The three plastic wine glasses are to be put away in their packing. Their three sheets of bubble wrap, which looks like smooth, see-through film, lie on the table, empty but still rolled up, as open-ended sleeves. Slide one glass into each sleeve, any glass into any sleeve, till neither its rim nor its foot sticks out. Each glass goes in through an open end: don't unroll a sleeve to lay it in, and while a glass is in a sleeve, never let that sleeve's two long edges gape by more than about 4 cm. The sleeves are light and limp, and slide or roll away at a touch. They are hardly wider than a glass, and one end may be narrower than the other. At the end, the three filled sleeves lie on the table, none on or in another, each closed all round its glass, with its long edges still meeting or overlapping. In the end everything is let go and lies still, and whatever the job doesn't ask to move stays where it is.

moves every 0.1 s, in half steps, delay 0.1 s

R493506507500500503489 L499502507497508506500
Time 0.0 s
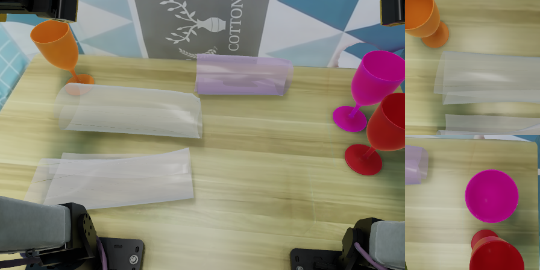C557 R576564335504589546600499494095 L439564343502588547600501493094

R485512513499500507489 L499506516494514509500
R475518520499500513482 L497508525492524514500
R469526526497500517488 L497508528489532520500
R463530531499500521482 L496510530489538523500
R458532534499500524488 L497512528487542527500
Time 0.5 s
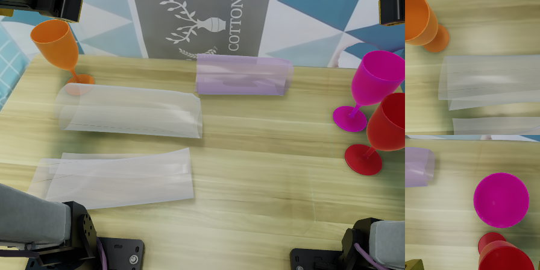C557 R573567338499589546600504495068 L438566348502591542598507481094

R454532538499500527482 L496514530486544528500
R451532541499502527489 L496516533485546530500
R448532544499502530483 L493516535485548530500
R446532543499502530488 L493520535485548530500
R445532544500502531482 L493522535485550530500
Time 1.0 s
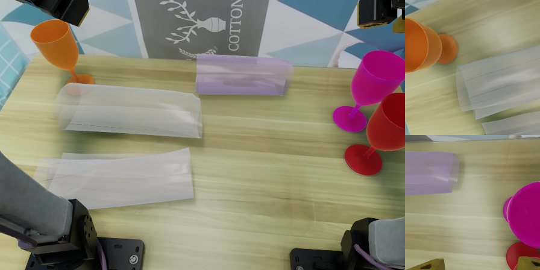C557 R565573345487589544598518494040 L438570357498593535587519455094

R445534544500500531488 L495522537483550528500
R444534546500500531482 L495524537483550528500
R442534547500500531488 L493526538483550528500
R442532547500500531485 L493532535482550527500
R444530546499502533491 L493534535482552527500
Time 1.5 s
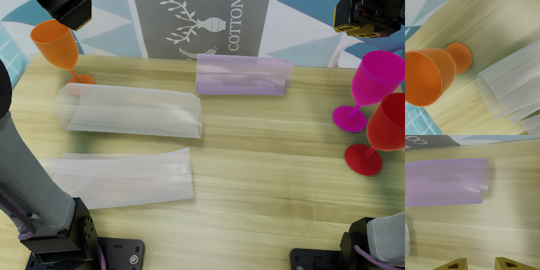C557 R556580353473586543594533494012 L437575366492595529567527430094

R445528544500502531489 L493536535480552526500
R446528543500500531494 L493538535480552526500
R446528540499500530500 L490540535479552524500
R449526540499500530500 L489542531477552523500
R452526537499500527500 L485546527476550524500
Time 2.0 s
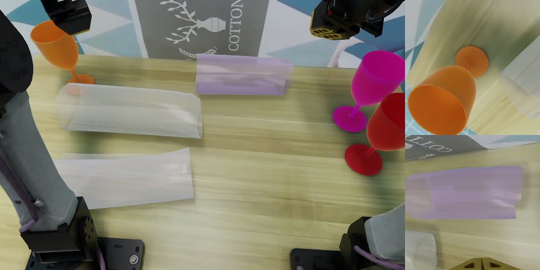C557 R548586361460581543588547492000 L435583374486596522539526412094

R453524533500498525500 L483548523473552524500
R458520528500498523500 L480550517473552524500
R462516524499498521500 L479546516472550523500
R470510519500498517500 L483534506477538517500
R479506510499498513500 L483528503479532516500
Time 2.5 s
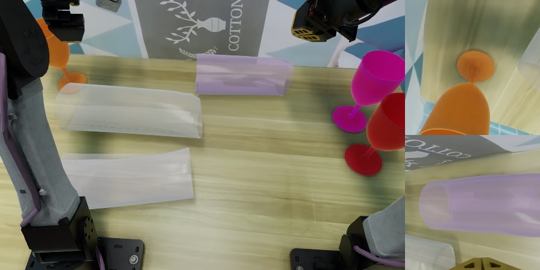C557 R542590366452576543582556492000 L432593379479597514510517402094

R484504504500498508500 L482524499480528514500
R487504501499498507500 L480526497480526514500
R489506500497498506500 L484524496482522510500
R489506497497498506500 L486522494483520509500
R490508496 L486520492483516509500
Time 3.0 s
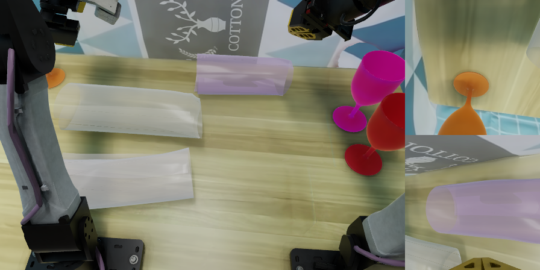C557 R541590367450575544581559492000 L429596381474596512496511401094

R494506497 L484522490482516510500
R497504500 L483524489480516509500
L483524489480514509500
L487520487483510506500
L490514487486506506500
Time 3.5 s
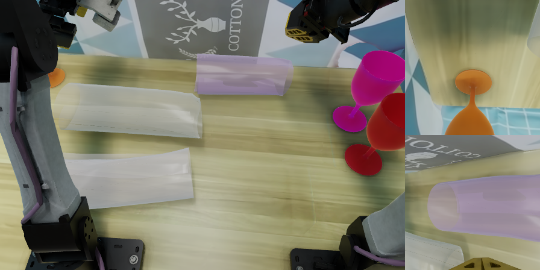C557 R540591366448574542580560492000 L428598381471595509487505401094

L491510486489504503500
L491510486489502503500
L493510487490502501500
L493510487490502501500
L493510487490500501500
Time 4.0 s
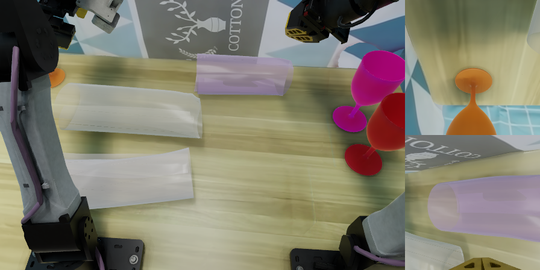C557 R540591366448574542580560492000 L427598381470595508485504401094

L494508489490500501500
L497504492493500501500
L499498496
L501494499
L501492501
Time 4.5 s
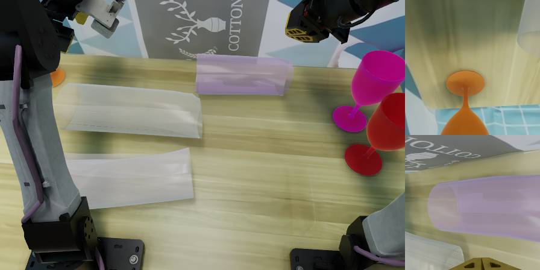C557 R540591366448574542580560492000 L427600379469595503485499401094

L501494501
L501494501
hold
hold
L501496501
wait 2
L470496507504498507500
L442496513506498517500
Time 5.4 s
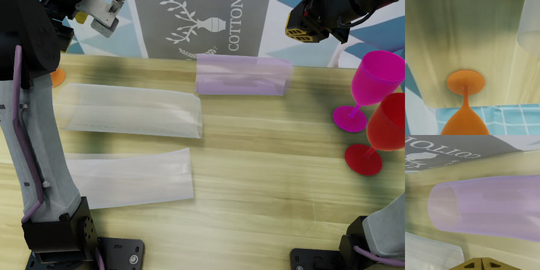C557 R540591366448574542580560492000 L426600379469595504485499401094

L442496513506498517500
L429498520504498521500
L434502524504498521500
L434504527503500523500
L446510526501500518500
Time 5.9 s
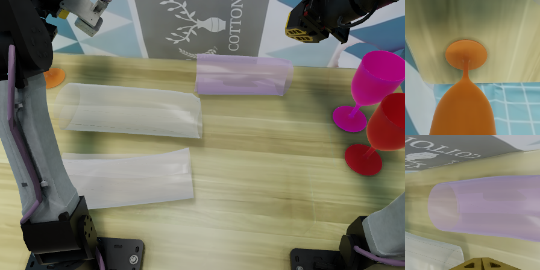C557 R540591366448574542580560492000 L414598382458591507488502401094

L453514524499500516500
L462512524500500514500
L463510523500500511500
L466512520500498511500
L469512517499498510500
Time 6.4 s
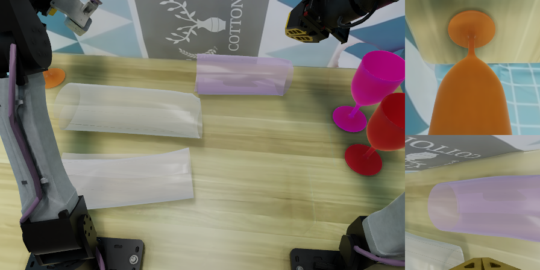C557 R540591366448574542580560492000 L408597385451587508488502401094

L472514517497498508500
L473514516497500508500
L473514513497500508500
L477516509496500507500
L483516509
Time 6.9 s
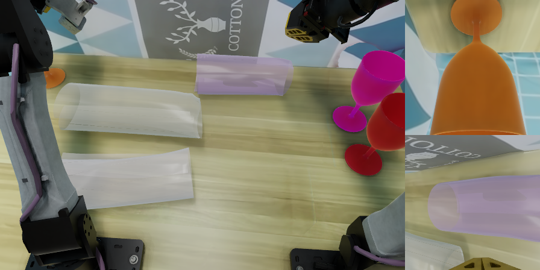C557 R540591366448574542580560492000 L404597387448585507488501401094

L487516510
L490516507
L490514507
L490516507
L492514506
L496508504
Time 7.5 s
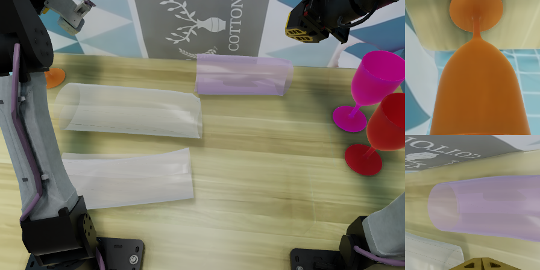C557 R540591366448574542580560492000 L403599387447584506488500401094

hold
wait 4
L494502500503500500500
L486506500
L475514500
L465516496
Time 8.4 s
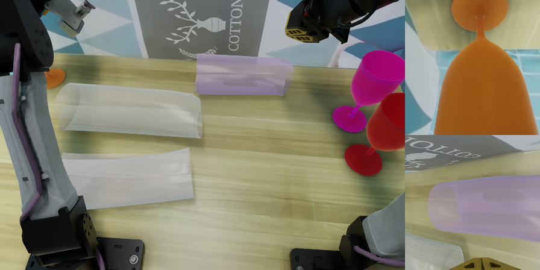C557 R540591366448574542580560492000 L401600388446584507488501401094

L462518496
L462520499
L472518500
L477518500
L487518499
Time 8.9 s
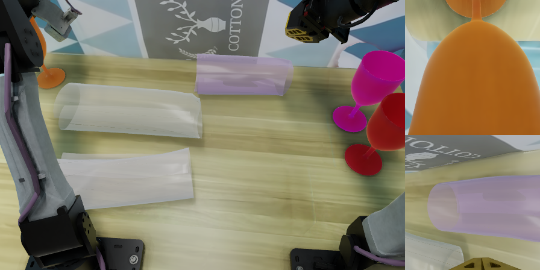C557 R540591366448574542580560492000 L392603388445583507490501401094

L493518499496502496500
L500514497
L503514497
L504510499499502496477
L504510499499502496477
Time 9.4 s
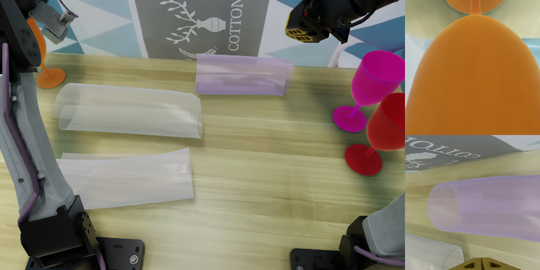C557 R540591366448574542580560492000 L391604388445583506489500401085

L506510497499500496487
L504510496499500496493
L504510496499500496493
L504510496499500496493
L504496496497500492490
L504484496497500489490
L524478496501502476490
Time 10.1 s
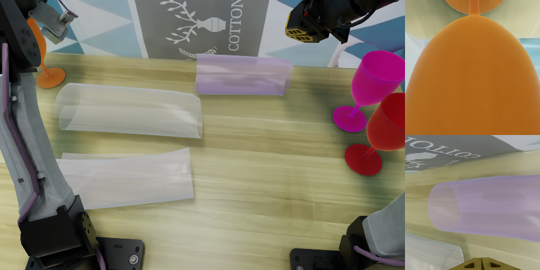C557 R540591366448574542580560492000 L391603388447584506489501401080

L545478491503504466490
L572482484505506455490
L588484483508506449490
L599482483510506448490
L614482478510506442490
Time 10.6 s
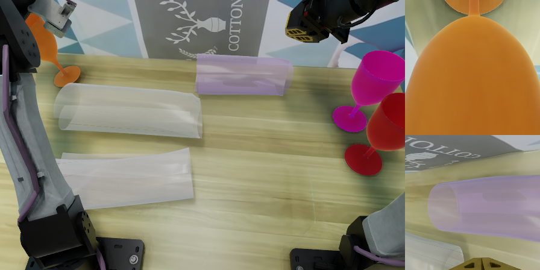C557 R540591366448574542580560492000 L399603387467594509487505401080

L595480481507504453490
L596480480505504455490
L602480480504504456490
L592478481504504462490
L592476481504504465490
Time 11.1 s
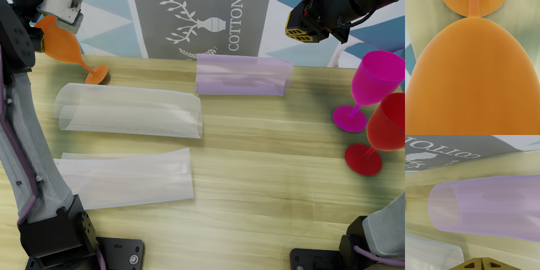C557 R540591366448574542580560492000 L413605384492599510487509401080

L585474483503502469490
L576470483504502473490
L568470486504502476490
L557466486506500480490
L549462487506500483490
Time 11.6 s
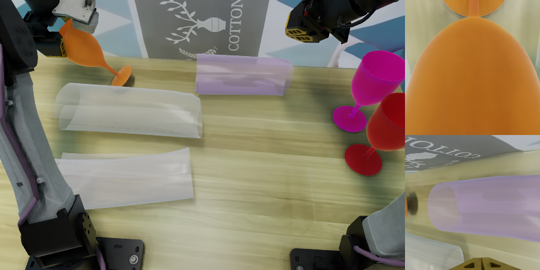C557 R540591366448574542580560492000 L424606381508599508487509401080

L545464488506500486490
L542462488507500487490
L541464487507500487490
L540462491507500487490
L538460496508500489490
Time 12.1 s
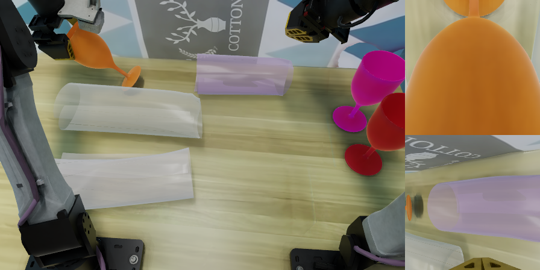C557 R540591366448574542580560492000 L428607379514599507488509401080

L531462497508502491490
L527462496507502493490
L523464494507500496490
L521462496507500496490
L520464494507500496490
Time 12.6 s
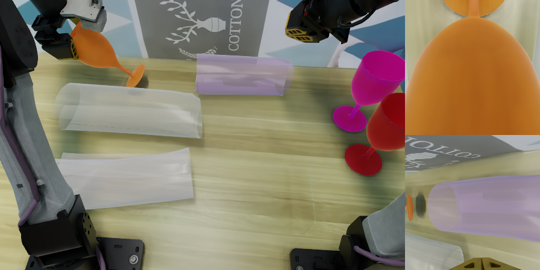C557 R540591366448574542580560492000 L430607380516598507488509401080

L520462497507500496490
L518466496506502497490
L513476496
L506488500
L497496503
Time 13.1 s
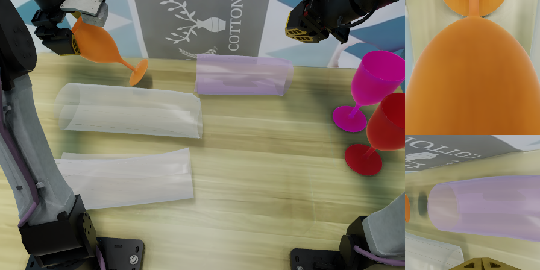C557 R540591366448574542580560492000 L433602379518598509487512402080

L496498504
L496502504
L497504503
L497504503
L499506501
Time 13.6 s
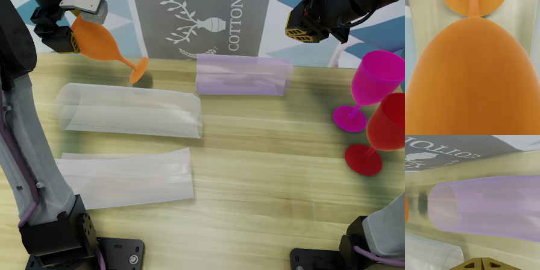C557 R540591366448574542580560492000 L433601379518598510487513402080

L499506501
L499506501
L499506501
L499506501
L511516500496498490490
L524526498494496480490
L541540498489494469490
L554552497483494460490
L559562497480494455490
L561562495479494453490
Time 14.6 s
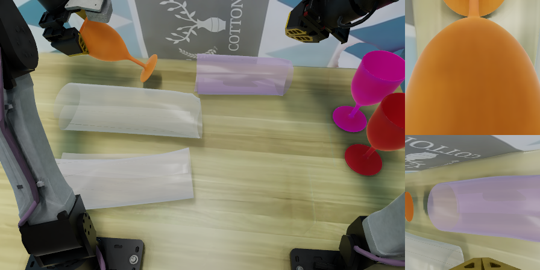C557 R540591366448574542580560492000 L439605380532594507491511401080

L548548494483496463490
L545538497486496466490
L542534497489496469490
L541534496487496470490
L533534496487496476490
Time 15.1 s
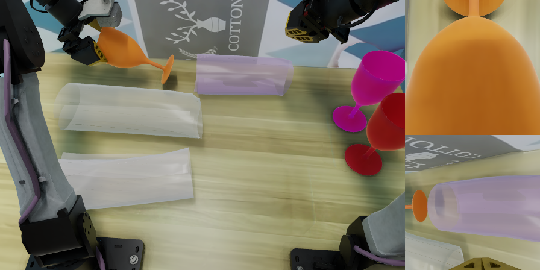C557 R540591366448574542580560492000 L446611380549587502494505400080

L527532496490498482490
L521530493493498484490
L521532493493498487490
L520532494494500489490
L518526496496500490490
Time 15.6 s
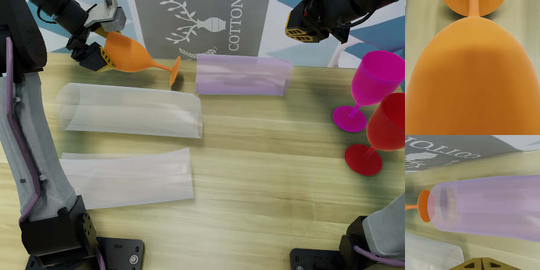C557 R540591366448574542580560492000 L448614379554584500496503400080

L518524496496500490490
L521524493494500492490
L518522493494500494490
L516518493494500494490
L513514493494500494490
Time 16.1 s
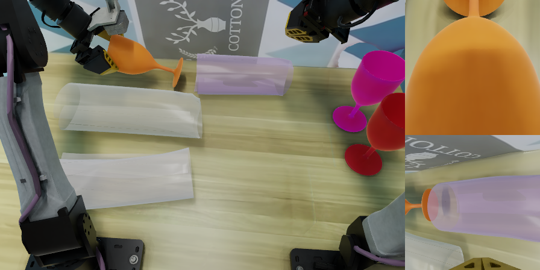C557 R540591366448574542580560492000 L449616380556583500496503400080

L510514493494500494490
L510512493494500494490
L510512493494500494490
L510512493494500494490
L508512494496500496490
L506510497
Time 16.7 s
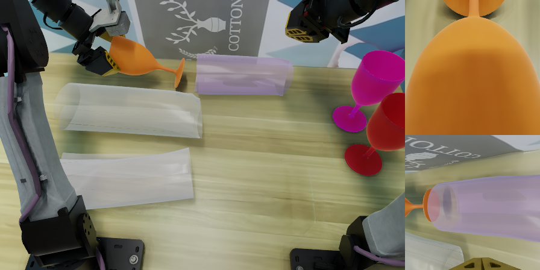C557 R540591366448574542580560492000 L450617379557582499496502400080

L501504499
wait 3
R504504501500500494500 L508498500
R511510503501500490500 L517496500500498500490
R518516507504500484500 L528496500
R523520508506502480500 L534492500
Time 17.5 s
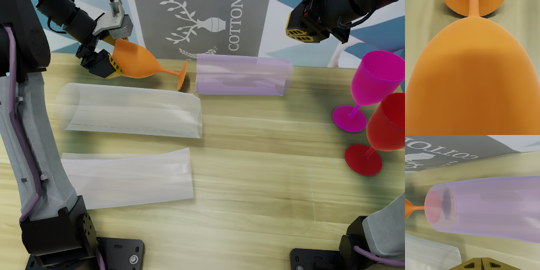C557 R541592367451576543582557492000 L453619378558581497496500400080

R526526511506502475500 L534486503
R530532513507502473500 L531480503507498501490
R531538511506504472500 L525474503507498504490
R535544510506504469500 L524470501509498506490
R537544511506504469500 L523468503509498506490
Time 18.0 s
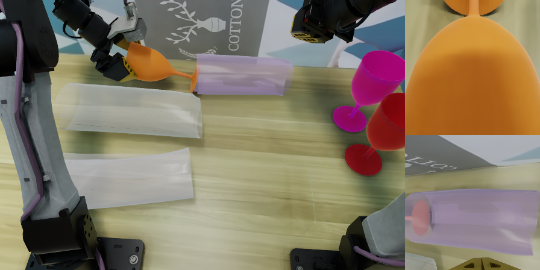C557 R545595369463580547589545494000 L460621378560580495496497400080

R537542514507504467500 L521466501511500506490
R538540515508504466500 L520468503511500506490
R538542515508504466500 L520468503511498506490
R540542514508504466500 L520468503511498506490
R541542515508504466500 L520468503510498504490
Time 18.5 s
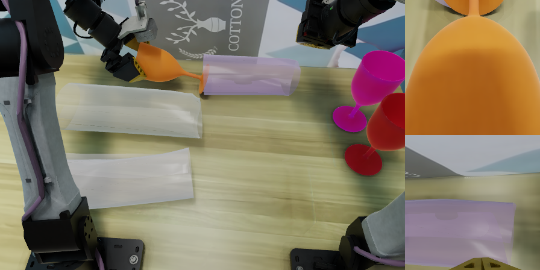C557 R551601371479583551596527494000 L466621377559580495496496400080

R540538517508504469500 L524474507513500496490
R537536517508504469500 L528478511513502487490
R535536515507504470500 L535486513514504477490
R534538514506506472500 L541492515513504470490
R530538513506506475500 L545506514510506465490
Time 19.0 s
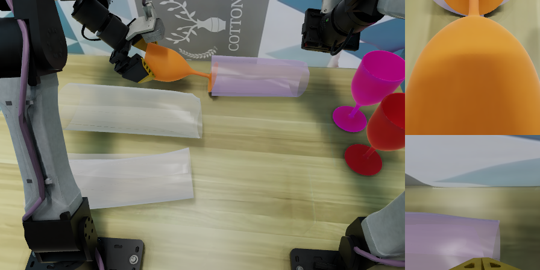C557 R557605373494583556599511494000 L471621377565576496496499400080

R528536511504504476500 L545518514508508463490
R520528508503504483500 L545532511504508465490
R514520506501502490500 L541532507504506467490
R510518501500502494500 L533518507506506475490
R507518499 L525510508506504480490
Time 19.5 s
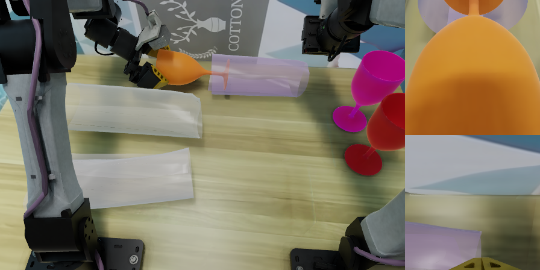C557 R559607375502581558600502494000 L478627378579562494493498400080

R506520497 L521506510507504484490
R507520496 L518508507506504486490
R506518497 L517510506506504489490
R504512499 L513504504506502491490
R503506500 L510506504506502491490
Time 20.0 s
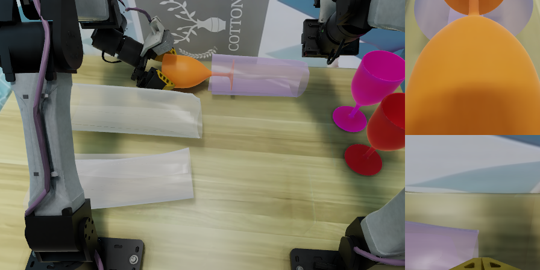C557 R560610375503582557600501493000 L481630378583556493492499400080

L511508503504502493490
L511512503501502493490
L511512500501502493490
L507508499
L504502501
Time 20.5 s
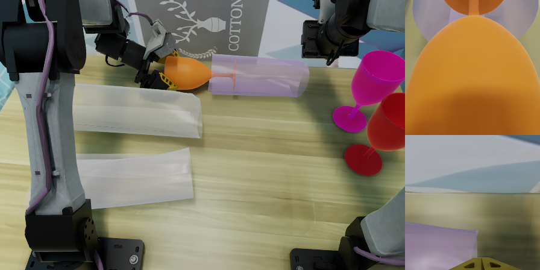C557 R560610375503582558600501493000 L483631378585553493492500400080

hold
hold
hold
hold
hold
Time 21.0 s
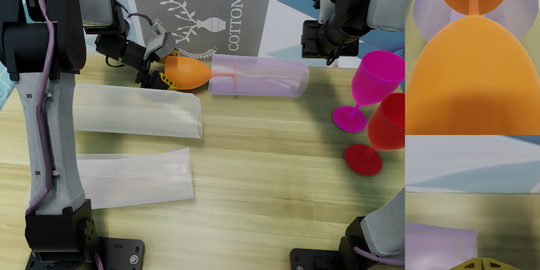C557 R560610375503582558600501493000 L483631378585552493492500400080

hold
hold
hold
hold
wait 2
R500494494494492497500 L500502500500500503514
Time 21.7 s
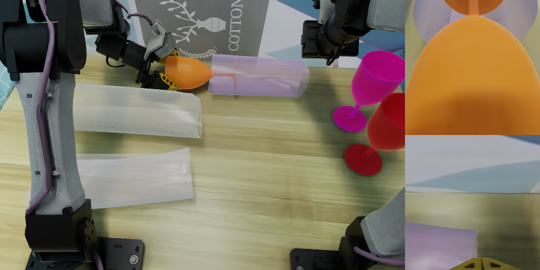C557 R560610375503582558600501493000 L483631378585552493491501400080

R500490489491482494500 L500502500500500503513
R501484482486470492500 L492502500500500503510
R503472480484462490500 L482498499501500504500
R504466482483456489500 L470496499
R503470477480452489500 L465494499504500504500
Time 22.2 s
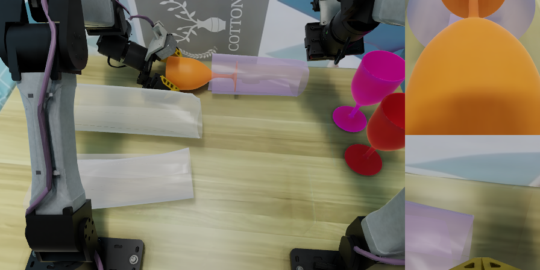C557 R562608372501586552600495507000 L484632378585552492490502401091

R504480473479448487500 L455494500504498507500
R504490470474446486500 L448494504507498507500
R506496472474444486500 L448494504509498508500
R506496475474442486500 L451494504509498508500
R508500477474442486500 L458494506510498510500
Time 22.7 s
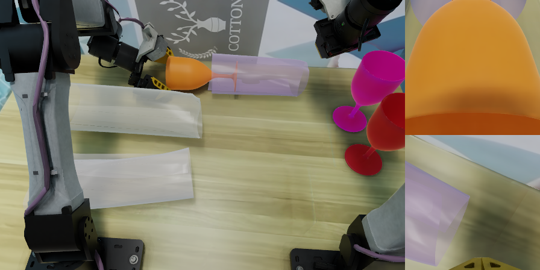C557 R564606369496592540593488536000 L477632379585553496491507401091

R508502480474444486500 L465494507510498510500
R508510483474444486500 L472496506509496508491
R510516484474446489500 L479496504509496508490
R511524489474448489500 L483494503509496508481
R513528493476450487500 L484490504509496508486
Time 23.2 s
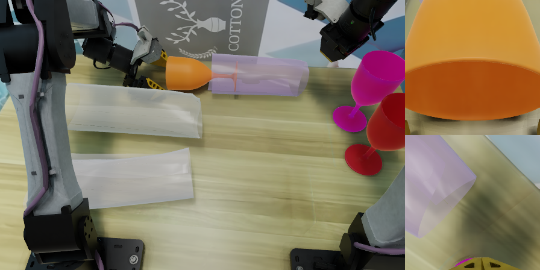C557 R567609368496597525576487564000 L474635379584555498491509401076

R513536499479454487500 L486484506509496508479
R514540503480460486500 L484480504507496507486
R511550500486472492500 L487478504506496506479
R507558499491482494500 L490476504506496506486
R501558496496490499500 L496474504506496506478
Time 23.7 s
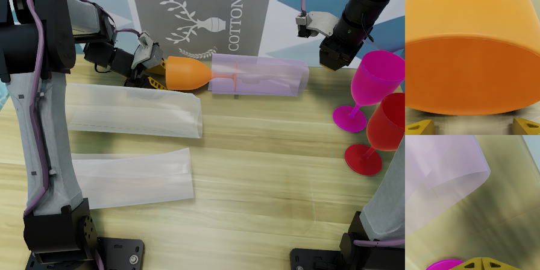C557 R569619370498599515560489579000 L474637379583556498491510401043

R500562494496494499500 L503472506506496506485
R494550497 L517468508504496496482
R490538501 L530466510506496486490
R487520501 L550464507504498479495
R486510500 L564464501501498473500
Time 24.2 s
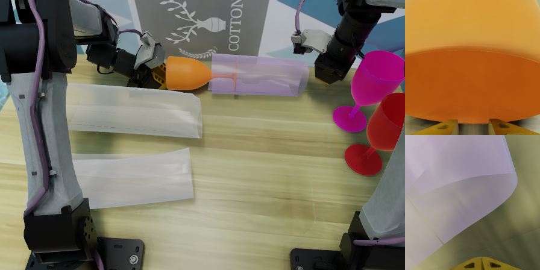C557 R569628370499599515559489580000 L478637379585553499492511401019

R486506494 L571464503500498472500
R489508492 L574464502498498470500
R491508489494500503500 L574464505500498469500
R491508489494500503500 L571464508500498469500
R493508487494500503500 L569462510500496469500
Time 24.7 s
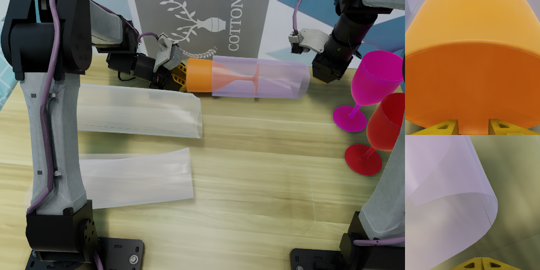C557 R568628371499599516558488580000 L493636377592539496492509401019

R493506490494500503500 L569462512500496469500
R493504490494500503500 L567462510501496473500
R493502493 L562462511503496480500
R494500494 L558470507504498490500
R496500499 L552474507506496497500
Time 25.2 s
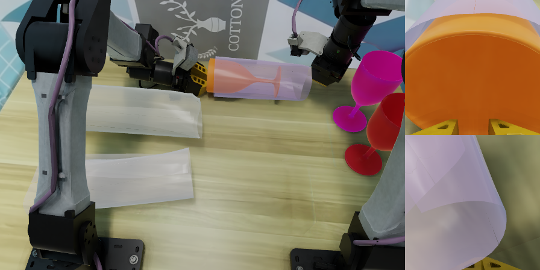C557 R568629369499599513558490581000 L505635376597524495494505400019

R497498503 L544478507506496500500
R497498503 L527480510506494503500
R497498506 L524482510506494506500
R496498507 L525482506506496506500
R496498507 L530484501506496506500
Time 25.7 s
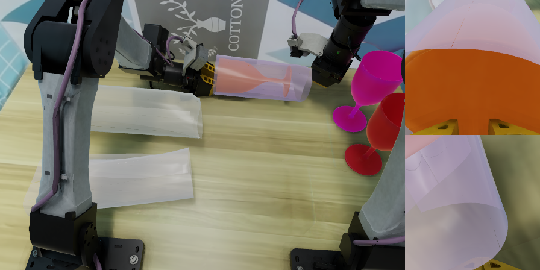C557 R568629368499599512558491581000 L510634376597522496494505400019

R496498507 L533486498506498506500
R496498507 L534486497504498507500
R496498507 L537486494504500507500
R494498506 L534488491503500506500
R493498504 L531488491503500506500
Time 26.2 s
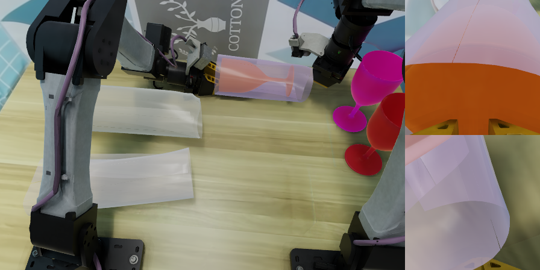C557 R569629369499599512559491580000 L512634376597523497495506400019

R492498503 L530488490503500506500
R492498503 L527488490503500506500
R492500503 L527488490503500506500
R493500501 L525488489
R494500500 L518490490
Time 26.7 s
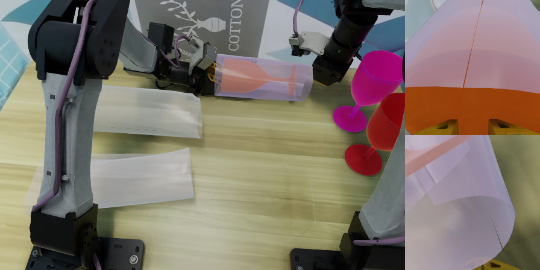C557 R568628370499599514559490580000 L515633375597524496495507400019

L503494500
R500504494 L493498507
R500504494 L490498507
R500502494 L490498507
R501502496 L490496507
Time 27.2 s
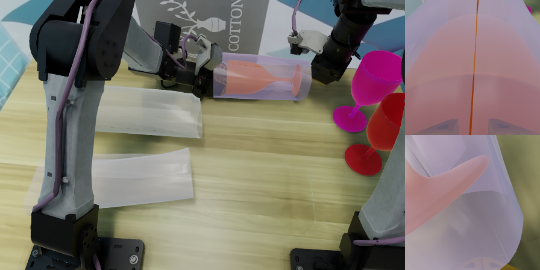C557 R567628370498599513558490581000 L516633374597525496495506400019

R501502496 L493498507
R503502494 L493498507
R503502494 L494498506
R503502494 L494498506
R503502494 L497498503
R503502494
R503502494
R504502496
R504502496
R503502497
R503502497
R503502497
R503502497
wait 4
R510492499 L487494499500502500500
R517484500 L473490496499504499500
